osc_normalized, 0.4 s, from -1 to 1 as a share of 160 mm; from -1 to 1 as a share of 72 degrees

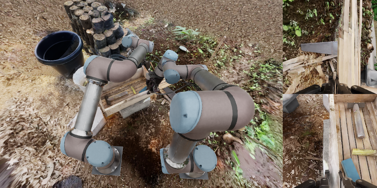R 428 21 188, -20 37 -91, 87 49 1, 18. L 655 8 118, -65 -54 -54, -47 -28 84, 5. Camera -131 47 1064, 52 2 -85, 4 -100 0

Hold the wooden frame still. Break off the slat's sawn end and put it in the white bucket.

[-0.001, -0.007, -0.001, 0.000, 0.000, 0.000, 1.00, 0.080, -0.048, 0.063, 0.018, -0.019, 0.001, 1.00]
